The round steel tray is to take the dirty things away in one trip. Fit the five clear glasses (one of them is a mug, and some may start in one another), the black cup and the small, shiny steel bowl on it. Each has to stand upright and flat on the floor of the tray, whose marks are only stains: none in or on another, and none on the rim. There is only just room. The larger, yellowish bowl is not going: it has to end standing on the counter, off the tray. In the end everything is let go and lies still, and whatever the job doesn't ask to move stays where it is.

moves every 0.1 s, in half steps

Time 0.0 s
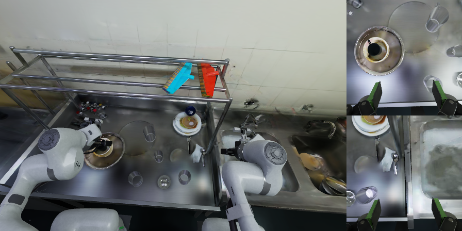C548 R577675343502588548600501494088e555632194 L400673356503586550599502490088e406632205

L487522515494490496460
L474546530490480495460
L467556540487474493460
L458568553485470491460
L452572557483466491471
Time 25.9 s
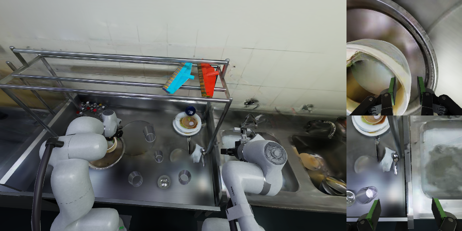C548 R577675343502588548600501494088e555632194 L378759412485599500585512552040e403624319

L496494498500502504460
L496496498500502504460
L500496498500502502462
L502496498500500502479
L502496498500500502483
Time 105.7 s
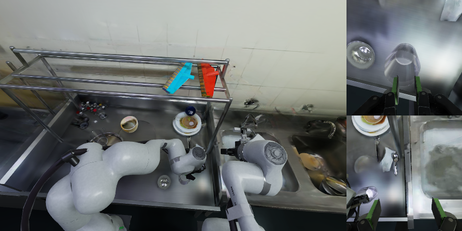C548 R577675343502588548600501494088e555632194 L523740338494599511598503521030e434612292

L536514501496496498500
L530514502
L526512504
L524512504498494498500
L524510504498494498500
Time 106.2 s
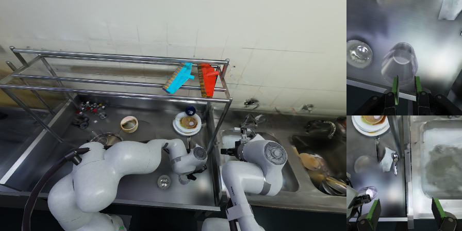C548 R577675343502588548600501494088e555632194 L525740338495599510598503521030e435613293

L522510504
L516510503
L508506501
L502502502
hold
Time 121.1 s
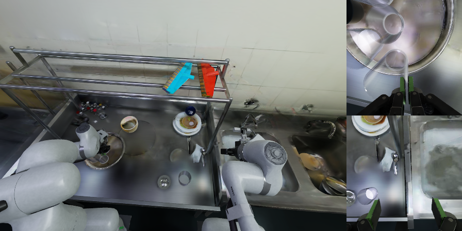C548 R577675343502588548600501494088e555632194 L373741373495599509597503522007e402605278

L502496496
L502496496
L504496496
L504496496
L504496496
L502496498
L502496498
hold
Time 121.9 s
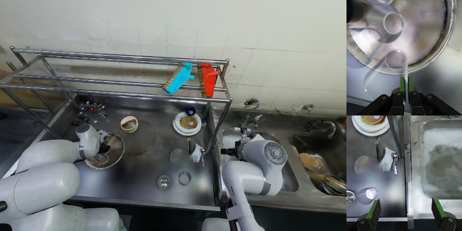C548 R577675343502588548600501494088e555632194 L373740373495599509597503523007e402605277

hold
hold
hold
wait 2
L500508500
L498514502
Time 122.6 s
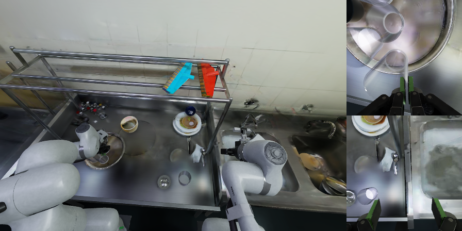C548 R577675343502588548600501494088e555632194 L373740372495599509597503523007e402605277

L496518504
L495522508
L493526513
L491530515
L491534517
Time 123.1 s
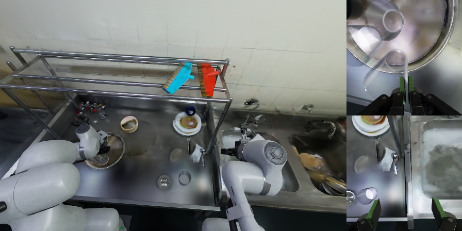C548 R577675343502588548600501494088e555632194 L373741371495600508597503523007e402605277

L491538519
L493540519
L493540519
L495540518
L495540518
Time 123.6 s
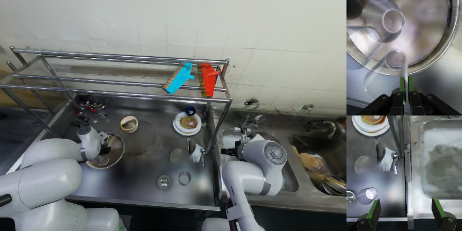C548 R577675343502588548600501494088e555632194 L373745372494600508597504523007e401605281

L495540518
L495540518
L497534518
L497532518
L497530518
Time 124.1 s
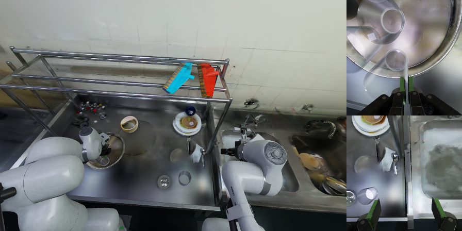C548 R577675343502588548600501494088e555632194 L372748372494599508597504523007e401606284

L497528518
L497528518
L497526518
L497524518
L497522518
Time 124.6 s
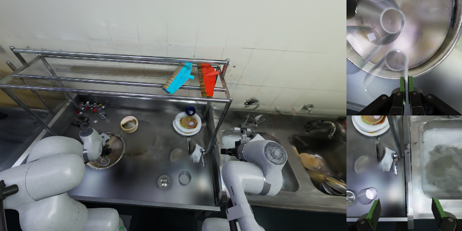C548 R577675343502588548600501494088e555632194 L373750372494599508597504523007e401606285

L497520518
L497518516
L497512512
L497508508
L498508504
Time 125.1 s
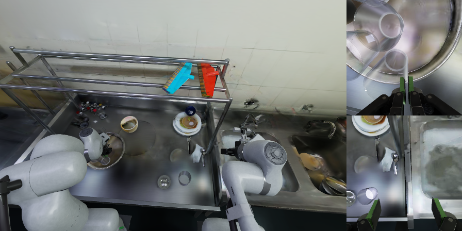C548 R577675343502588548600501494088e555632194 L372751374495599510597503523007e401607288

L500508500
L500508498
L500508496
L500508496
L500508496498500500514
L500508496498500500512
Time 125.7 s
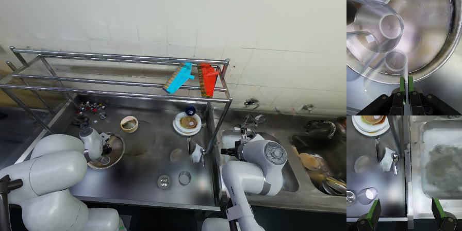C548 R577675343502588548600501494088e555632194 L372751375495599510597503523007e401607288

L500508496498500500512
L500506496
hold
L502496498
L504494498
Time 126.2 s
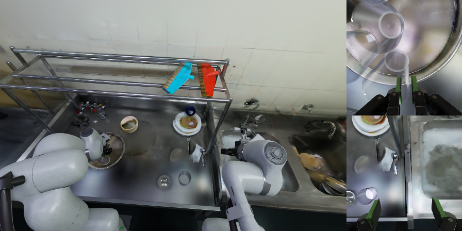C548 R577675343502588548600501494088e555632194 L372753375495599509597503523019e401608289

L504494498
L504494498
L504494498
L504494498
L506444494
L507396489
L537404479498510498515
L562428468498520498515
L583468458496528498514
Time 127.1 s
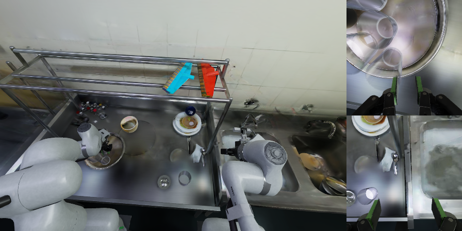C548 R577675343502588548600501494088e555632194 L377741375498599510598501518033e402605280

L593502451492534497500
L593520451490538497500
L589522456492536497500
L589522458492536495500
L591520460493536492500
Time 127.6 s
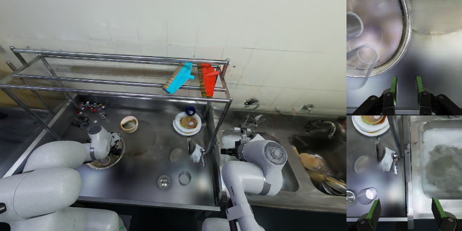C548 R577675343502588548600501494088e555632194 L395744369502600506600499495034e404604276

L591520460493534492500
L592520462495534492500
L592520462495534492500
L590520464495536492500
L588522466496536494500
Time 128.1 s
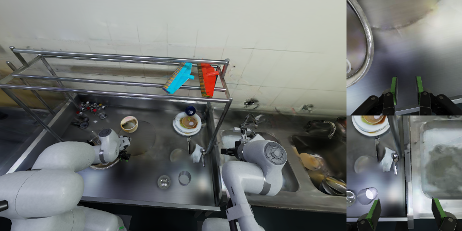C548 R577675343502588548600501494088e555632194 L413748364507600501596493473034e406604277

L588524466496536494500
L586528468494534494500
L586532468494534494500
L586536470494534494500
L584538472494534494500
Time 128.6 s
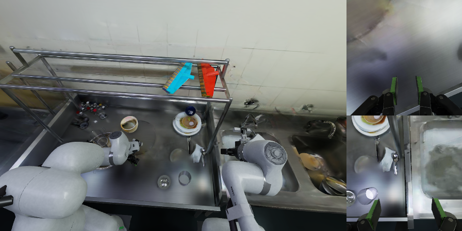C548 R577675343502588548600501494088e555632194 L430751358512599497587488452034e409605278

L584540474494534496500
L585540478494534496500
L585538482494534496500
L587538484494536494500
L589538486494536494500
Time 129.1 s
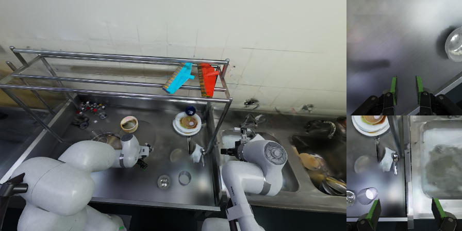C548 R577675343502588548600501494088e555632194 L447755353514599491573483434034e414606283

L589540486494534494500
L589540484494534496500
L589540484494534496500
L585540484494532496500
L563534490494524496500
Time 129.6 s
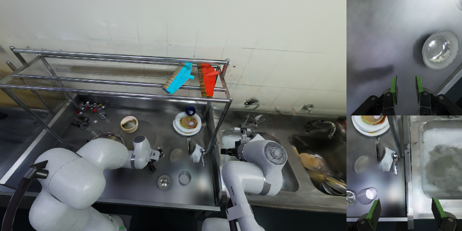C548 R577675343502588548600501494088e555632194 L462759349515598486558480421034e420608288

L552530492494520496500
L544528495494518496500
L540524493494516498500
L537522491494514498500
L534520492494512498500
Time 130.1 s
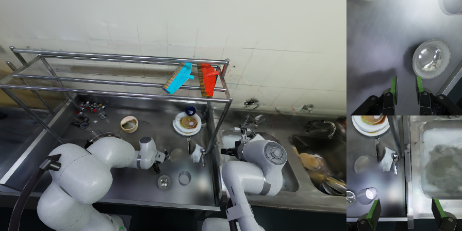C548 R577675343502588548600501494088e555632194 L471762347515597483547477415034e424610293

L528520492494510498500
L524518492494510498500
L520518493494508498500
L520516493494508500500
L520516493494508500500
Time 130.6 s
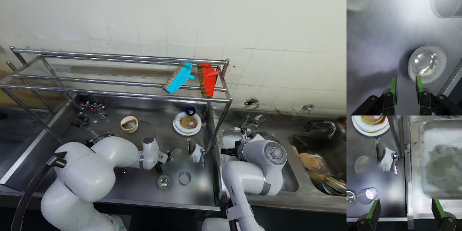C548 R577675343502588548600501494088e555632194 L475764347515597481543476413034e426611295

L516514493494506500500
L510514495494504500500
L504512496
L502512496
L500510496
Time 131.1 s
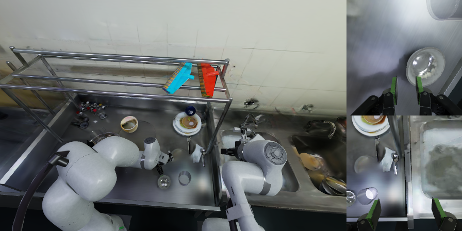C548 R577675343502588548600501494088e555632194 L477764346515597481541476412034e427612295

L500510496
L500510498
L500508500
L498506502
hold
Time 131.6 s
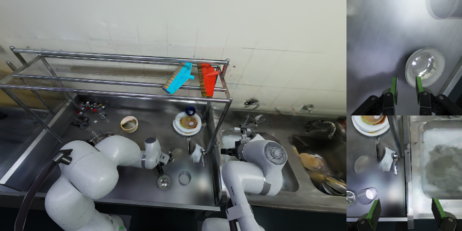C548 R577675343502588548600501494088e555632194 L477766346515597478541474412034e428613297

hold
L496496500
L498496500
L498496500
L498496500
L498496500
L500496498
L500496498
L500496498
L500496498
L500496498
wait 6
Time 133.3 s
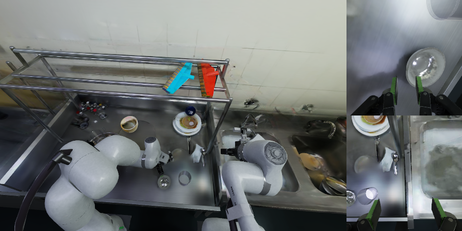C548 R577675343502588548600501494088e555632194 L477765346515596478541474412034e428613297

hold
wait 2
L503528492
L509556483
L511564485
L511570491
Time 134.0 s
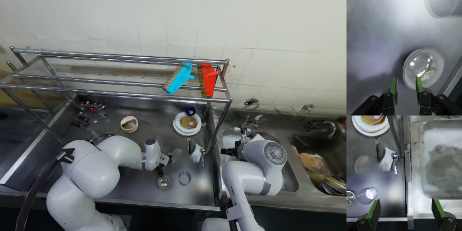C548 R577675343502588548600501494088e555632194 L477769343515596478541473413034e429613298

L510558499
L510546503
L511532509
L513522511
L513518513
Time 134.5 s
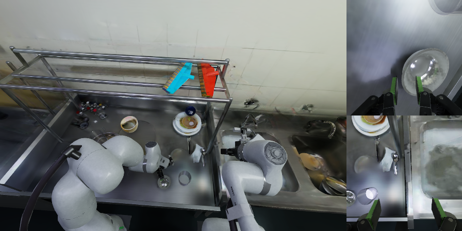C548 R577675343502588548600501494088e555632194 L477773342514596477541473413034e430615301

L513518513
L513518513504500500466
L511518511504500500466
L509516507502500500468
L504512504500500500484
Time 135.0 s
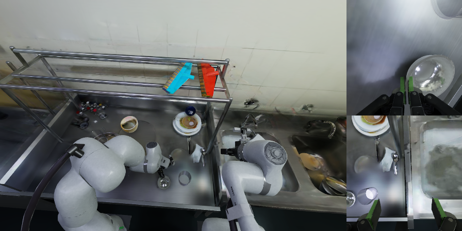C548 R577675343502588548600501494088e555632194 L478774344515597479541475412007e431616302

L502506502500500500493
L500506500500500500493
L500506500500500500494
L500506500
L500506498
L500506498
L500506498
L500474496
L499442492
L472440508500502502494
L445438520498504502494
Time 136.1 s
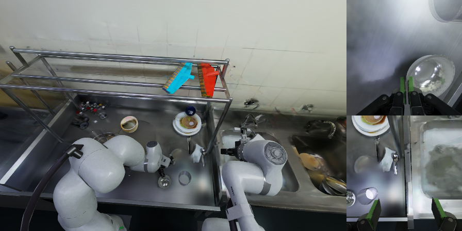C548 R577675343502588548600501494088e555632194 L479772345516597479541474412007e431616302

L416444532498506502494
L420454526498508504494
L412460528498508504494
L410462528498510504494
L402462533498510504494
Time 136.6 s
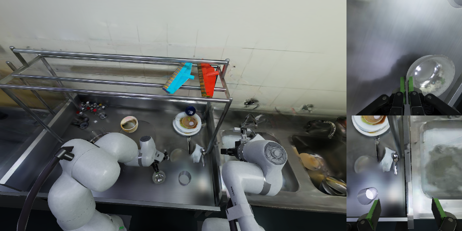C548 R577675343502588548600501494088e555632194 L468769352516596479538474411007e426614301

L419462524498508504494
L418460528498508504494
L416460528498510506494
L404458535498512506494
L422462526498510504494
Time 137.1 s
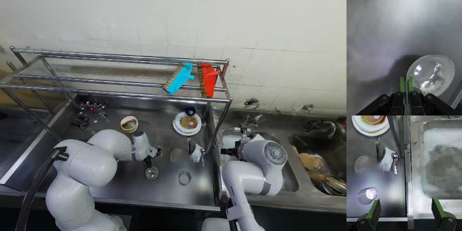C548 R577675343502588548600501494088e555632194 L455767359514597479535475410007e422614302

L418460526498508504494
L414460526498510504494
L404460533498510506494
L419462524498508504494
L415462524496508504494
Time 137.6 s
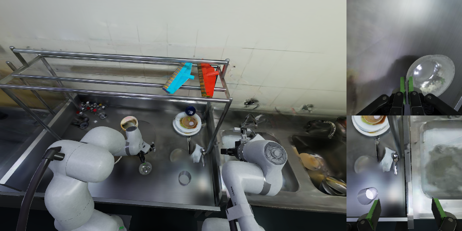C548 R577675343502588548600501494088e555632194 L443765367514597479532476408007e418614303

L414464526496510504494
L404464531496510506494
L419468524496508506494
L416472526496508506494
L414474528496510506494
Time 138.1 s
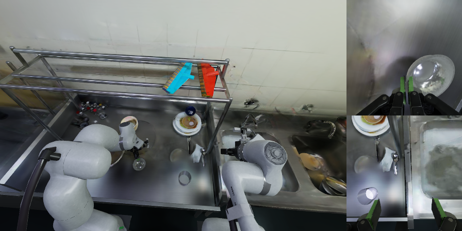C548 R577675343502588548600501494088e555632194 L431762374513597479528476407007e415614304

L402474533496510506494
L417480524494508506494
L414480526494508506494
L412480530494510506494
L402476537494510506494
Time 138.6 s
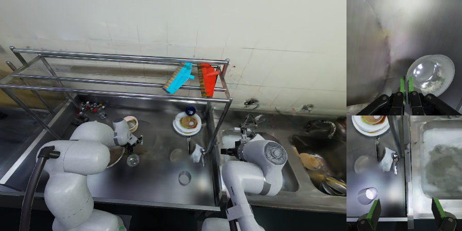C548 R577675343502588548600501494088e555632194 L420760380512597479525477406007e412615307

L418478526494508506494
L414478526495508508494
L410478528495508508494
L400476533493510509494
L415478524492508507494
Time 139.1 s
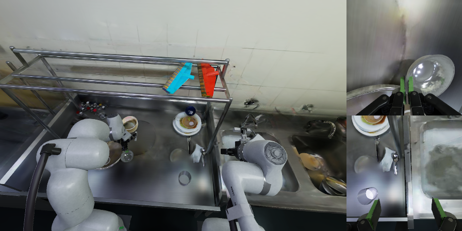C548 R577675343502588548600501494088e555632194 L407758388511597479521477405007e409617311

L412480526492508507494
L408482528494508506494
L404482531495508508494
L415482524493508509494
L421484520493508509494
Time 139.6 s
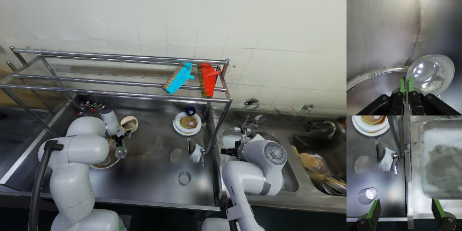C548 R577675343502588548600501494088e555632194 L395757395510597479518478404007e406621315

L429486515492506507494
L433486513492506507494
L436486508492506507494
L442486504493504509494
L448484502495504508494
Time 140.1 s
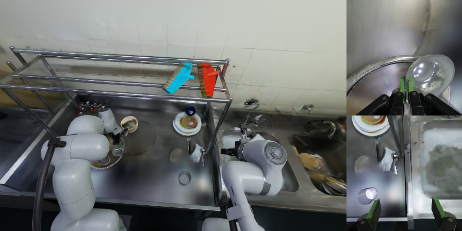C548 R577675343502588548600501494088e555632194 L388758400509597479515477404007e404624319

L452484497495504508494
L452482497492504507494
L452482495492504507494
L450482495492504507494
L455482493492502507494
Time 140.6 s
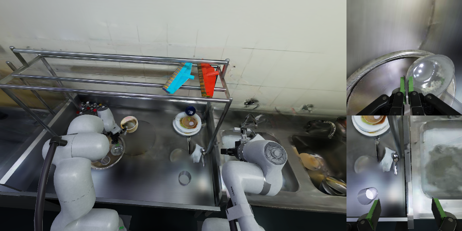C548 R577675343502588548600501494088e555632194 L385759402509597479514477404007e404625321

L461480489493502509494
L465480486493502509494
L469478484495502508494
L469478484494502506494
L469478484494502506494
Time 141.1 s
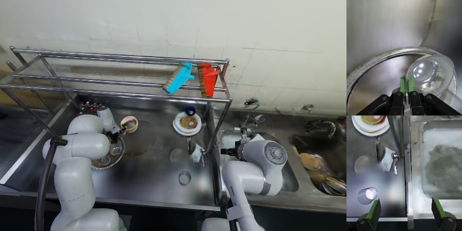C548 R577675343502588548600501494088e555632194 L384759402508597478514477404007e403626322

L475478486494500506494
L483482489
L493486492
L502490494
L504494496
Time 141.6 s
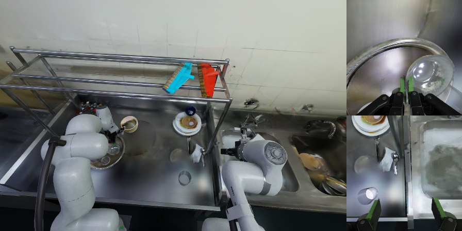C548 R577675343502588548600501494088e555632194 L380756401505597476514475404006e402625321

L506498496
L506500496
L506502496
L506502496
L504502496
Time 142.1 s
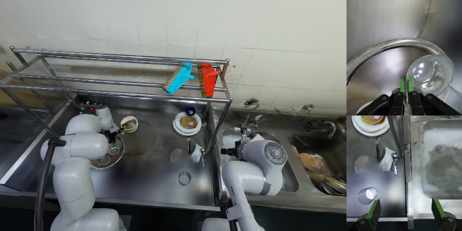C548 R577675343502588548600501494088e555632194 L380756401505597475514475404006e403625321

L504500498
hold
hold
hold
hold
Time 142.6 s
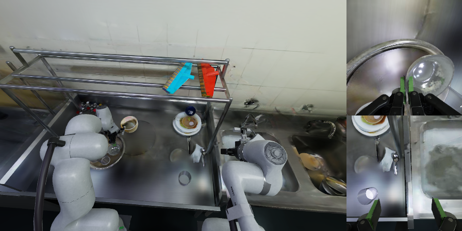C548 R577675343502588548600501494088e555632194 L381756400505597475514475404006e403625320

L498502502
L498504502
L498502502
L498502502
L496508504
L494514504502500502494
L494518502504500504494
L492522503
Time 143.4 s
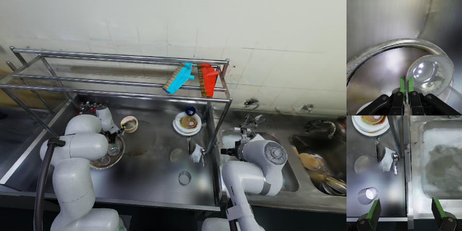C548 R577675343502588548600501494088e555632194 L380757401504597477514477404006e403625320

L492524503502500504494
L492524503502500504494
L494526506
L494528506
L497530508
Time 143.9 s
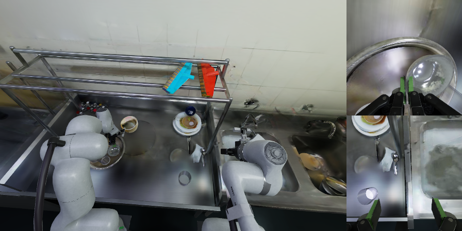C548 R577675343502588548600501494088e555632194 L379759400503598479515479403006e403625320

L497534508
L497536510
L499536510
L499536510
L499534512
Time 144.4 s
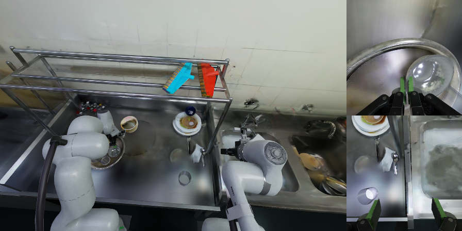C548 R577675343502588548600501494088e555632194 L379763400502598479515479403006e403626322

L497528512
L497526512
L497526512
L497524514
L497524514
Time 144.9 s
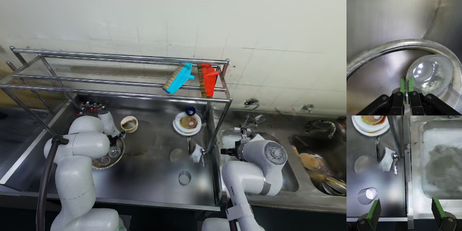C548 R577675343502588548600501494088e555632194 L379765400502598479514479403006e403627323

L497520514
L497518514
L497516514
L497516514
L497514514
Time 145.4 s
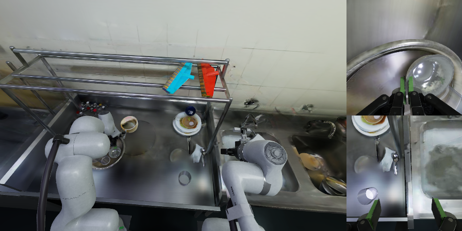C548 R577675343502588548600501494088e555632194 L379766400502598478514478403006e403628324

L497512512
L499506508
L500502504
hold
L502504498
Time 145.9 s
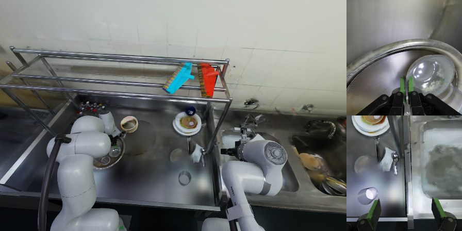C548 R577675343502588548600501494088e555632194 L379767402502598479515479403006e403629325

L502504496
L502504496
L502504496
L502504496
L502504496
L504504496
L504504496
L504504496
L504504496500500500516
L504502496500500500516
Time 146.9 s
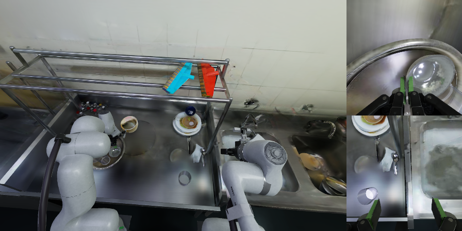C548 R577675343502588548600501494088e555632194 L379768402502598479515478404012e402630325

L504502496500500500516
L504500498500500500505
L502492502
L502488506
L500488506
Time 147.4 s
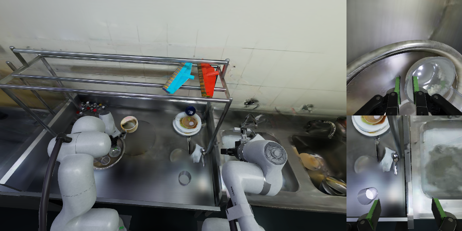C548 R577675343502588548600501494088e555632194 L379769401502597478515478404022e402630326

L500488504
L502490500
L502492498
L502494496
L500456504
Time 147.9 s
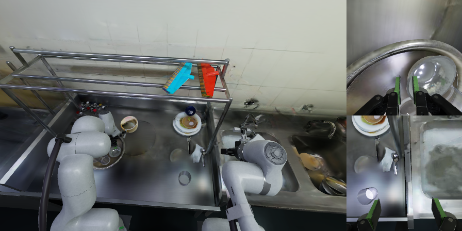C548 R577675343502588548600501494088e555632194 L379768403502598479515479403022e402629325

L497420510
L526418498500500500508
L551430482500498500508
L576456467500498502508
L565482461
